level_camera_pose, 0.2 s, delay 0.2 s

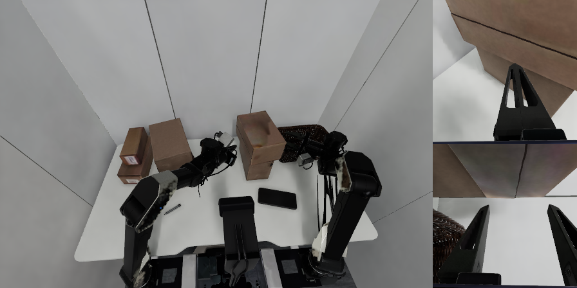R 295 601 562, -86 -1 52, 1 -100 1, 57. L 60 593 507, 64 30 71, 72 9 -69, 0. Camera 799, -2 75 66, 100 3 0
R574650390414499552501400501057 L515648377564530571572509431000

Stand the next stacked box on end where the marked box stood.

R562650391413500549501400501058 L526650381564530571572509431000
